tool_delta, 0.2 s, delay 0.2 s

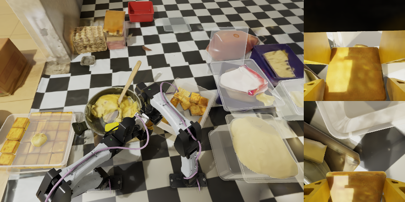R 5 775 396, 0 100 -1, 72 -1 -69, 58. L -20 783 368, 60 49 63, 73 -1 -68, 67. Camera 967, 1 83 55, 100 -1 0

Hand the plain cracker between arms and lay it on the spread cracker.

R500500500500500500498 L500500500500500500491
